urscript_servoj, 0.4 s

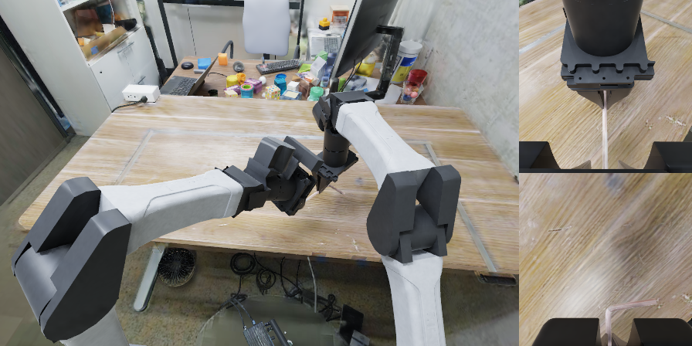R joints 15 135 133 -83 8 62, 435 -117 92, 12 -12 -99, -74 -67 -1, 3. L joints -36 103 72 -7 9 8, 379 -55 103, 53 -59 -61, -75 -67 -1, 29. Camera -21 -6 624, 69 7 -72, 9 -100 -1
servoj([0.2619, 2.3597, 2.3193, -1.4483, 0.1463, 1.0901]) # right
rq_move(244) # right
servoj([-0.6336, 1.7986, 1.2622, -0.1240, 0.1590, 0.1357]) # left
rq_move(154) # left

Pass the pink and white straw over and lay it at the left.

rq_move(251) # right
servoj([-0.6407, 1.8366, 1.2797, -0.1385, 0.1418, 0.1195]) # left
rq_move(156) # left
